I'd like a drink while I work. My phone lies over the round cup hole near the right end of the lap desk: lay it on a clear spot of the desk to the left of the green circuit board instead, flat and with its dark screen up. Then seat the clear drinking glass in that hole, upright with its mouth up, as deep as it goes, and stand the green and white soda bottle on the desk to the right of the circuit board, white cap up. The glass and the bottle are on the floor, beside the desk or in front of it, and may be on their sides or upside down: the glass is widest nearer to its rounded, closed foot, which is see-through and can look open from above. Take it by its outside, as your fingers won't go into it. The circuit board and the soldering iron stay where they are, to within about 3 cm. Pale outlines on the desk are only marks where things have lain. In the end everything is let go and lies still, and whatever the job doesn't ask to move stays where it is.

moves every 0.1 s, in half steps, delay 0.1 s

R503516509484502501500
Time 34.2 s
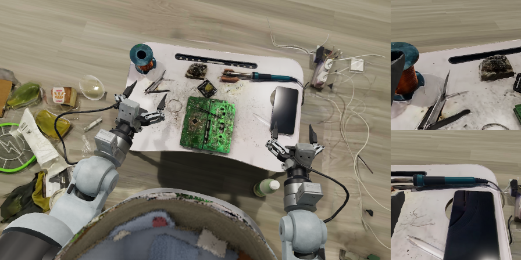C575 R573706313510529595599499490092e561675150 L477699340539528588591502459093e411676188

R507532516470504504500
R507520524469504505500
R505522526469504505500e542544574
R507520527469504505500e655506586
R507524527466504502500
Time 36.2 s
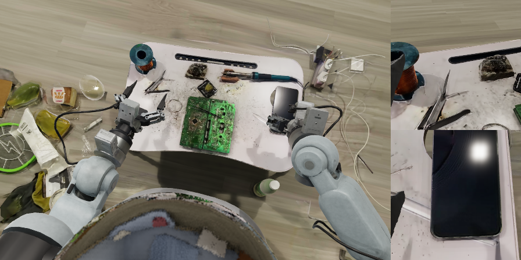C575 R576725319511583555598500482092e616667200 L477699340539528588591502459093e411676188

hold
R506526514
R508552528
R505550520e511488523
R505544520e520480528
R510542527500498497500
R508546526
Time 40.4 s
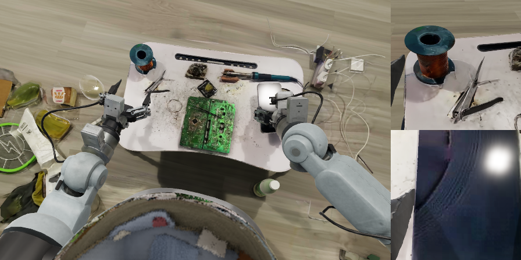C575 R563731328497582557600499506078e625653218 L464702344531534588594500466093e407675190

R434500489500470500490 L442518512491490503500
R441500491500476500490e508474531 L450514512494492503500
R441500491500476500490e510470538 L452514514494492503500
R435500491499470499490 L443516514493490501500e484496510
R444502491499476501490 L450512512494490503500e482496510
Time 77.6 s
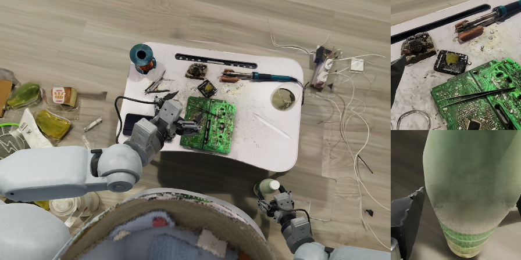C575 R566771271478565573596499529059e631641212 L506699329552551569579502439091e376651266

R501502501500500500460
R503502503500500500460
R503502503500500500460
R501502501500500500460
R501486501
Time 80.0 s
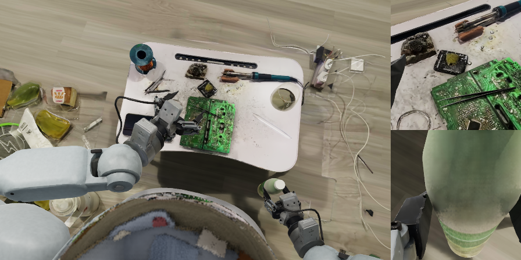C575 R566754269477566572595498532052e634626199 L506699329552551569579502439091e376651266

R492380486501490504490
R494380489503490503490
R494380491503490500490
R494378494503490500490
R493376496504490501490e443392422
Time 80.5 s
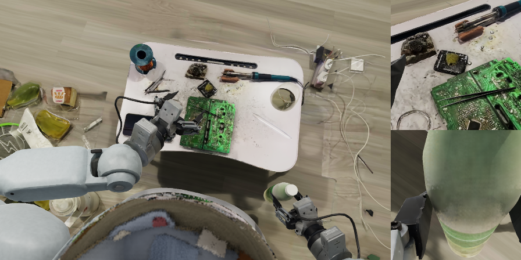C575 R565726263469566568591500542052e629600175 L506699329552551569579502439091e376651266

R493382518504486501490e447410443
R488390534503482500490
R489418558504486499490
R489446572504488499490
R486460575503488500490
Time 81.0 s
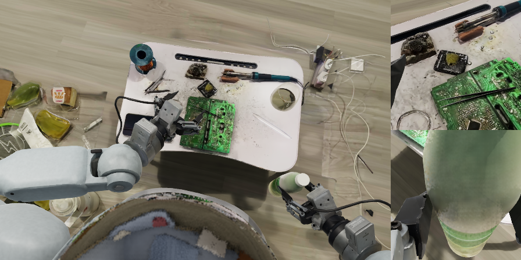C575 R564702269461566564585500552052e619585162 L506699329552551569579502439091e376651266

R494474548504492499490
R497486551504494499490
R494494565501494501490
R491488582504492501490
R497492554503494500490
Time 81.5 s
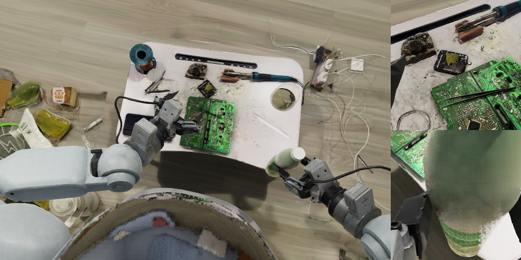C575 R561698283456566561581500558052e625595168 L506699329552551569579502439091e376651266

R497492554503494500490
R495494566501494499490
R492490583503492500490
R495490555503494500490
R498496555503496500490
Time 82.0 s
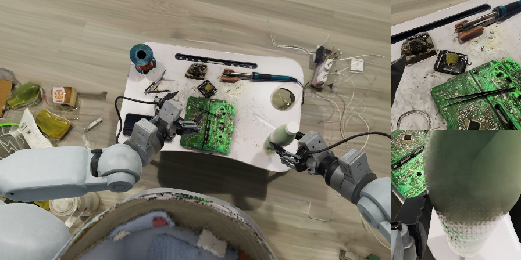C575 R559698298453566559578500563052e632606180 L506699329552551569579502439091e376651266

R495504564501494501490
R494500573503492500490
R499498551
R500512528
R500528514
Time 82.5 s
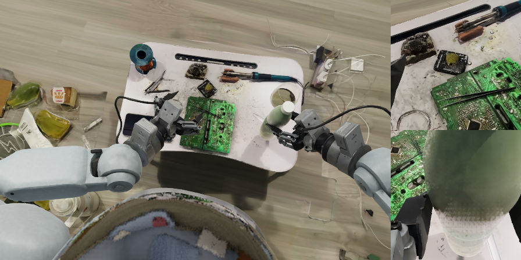C575 R558699310450565557575499567052e635615191 L506699329552551569579502439092e376651266

R500534508
R501526507
R501520507
R500516506
R499510504
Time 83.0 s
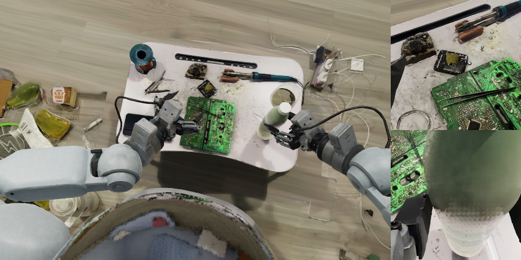C575 R558706311450566557575499566052e635617195 L506699329552551569579502439092e376651266

R499508504e499514501
R500510506
R499512504
R499510504
R500504506
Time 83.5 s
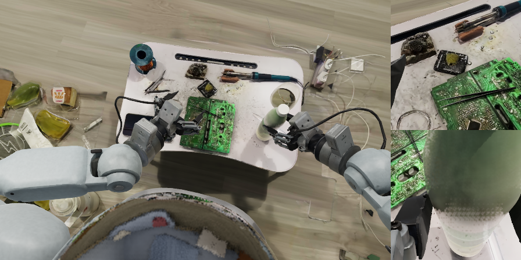C575 R558709311450566557575499567052e635619195 L506699329552551569579502439092e376651266

R500502503
hold
hold
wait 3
R500502503500500500540
R501502501500500500540
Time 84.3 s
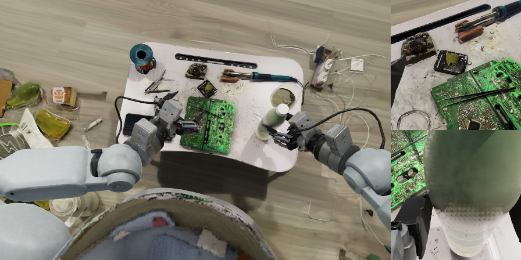C575 R558709312450565557575499567053e635620196 L506699329552551569579502439092e376651266

R500500500500498500538
R501500499500498500520
R500500500500500500506
hold
hold
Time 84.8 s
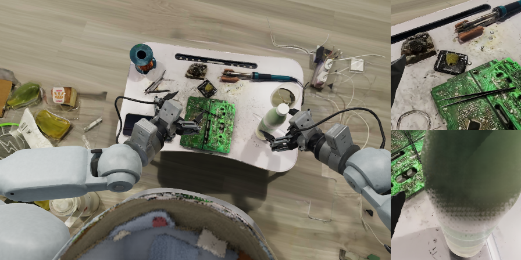C575 R558709312450565557574499567092e635619195 L506699329552551569579502439092e376651266

hold
R516474479
R532450461
R546434455
R540434455
R540434455
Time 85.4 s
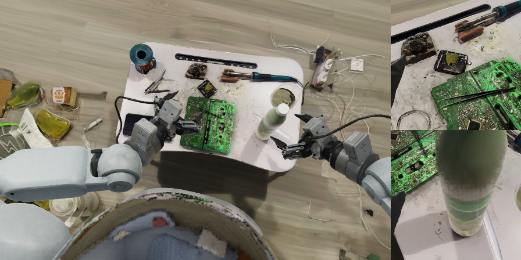C575 R564700304450565557574500567092e633611186 L506699329552551569579502439092e376651266

R541434457
R526460475
R510486493
R499496499
hold
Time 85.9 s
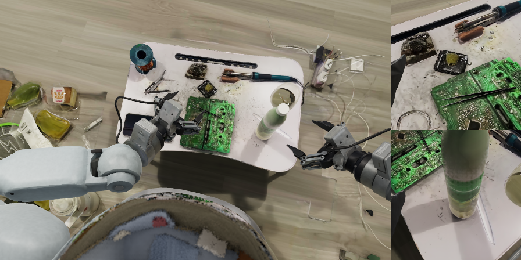C575 R570691297450565557574499567092e630601175 L506699329552551569579502439092e376651266

hold
hold
hold
hold
hold
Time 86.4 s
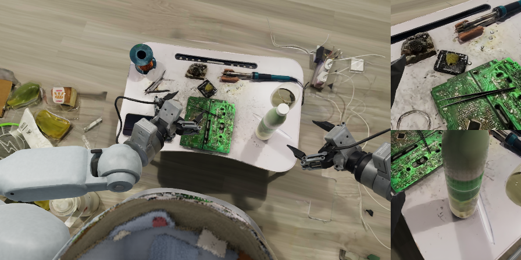C575 R571691297450565557574499567092e629601175 L506699329552551569579502439092e376651266

hold
hold
hold
hold
hold
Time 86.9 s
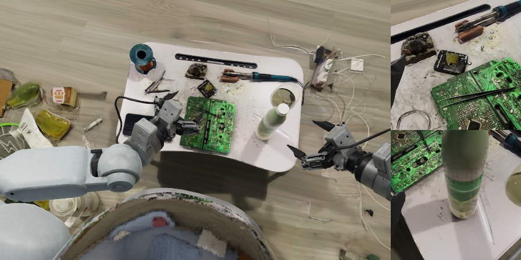C575 R571691297450565557574499567092e629601175 L506699329552551569579502439092e376651266

hold
hold
hold
hold
hold
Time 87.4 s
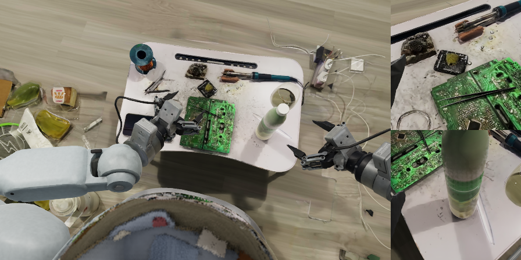C575 R571691297450565557574499567092e629601175 L506699329552551569579502439092e376651266

done
